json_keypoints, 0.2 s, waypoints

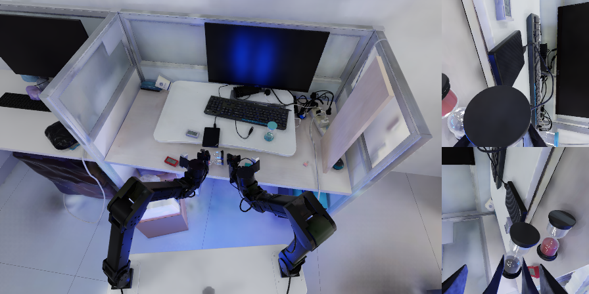R 403 -112 143, 90 31 -32, -30 -11 -95, 64. L 463 -15 106, 90 -27 -34, 31 -16 94, 35. Camera -103 -49 989, 57 -3 -82, -6 -100 0
{"right": {"points": [295.1, -148.8, 181.4, 415.3, -107.7, 182.4, 390.0, -116.7, 103.2]}, "left": {"points": [354.7, 17.6, 146.7, 471.0, -19.5, 131.3, 454.1, -10.7, 80.0]}}

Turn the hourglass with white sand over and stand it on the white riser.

{"right": {"points": [294.7, -148.7, 182.0, 415.0, -107.3, 183.0, 389.3, -116.5, 103.4]}, "left": {"points": [353.3, 6.3, 149.7, 469.0, -28.5, 135.2, 457.0, -29.7, 97.3]}}
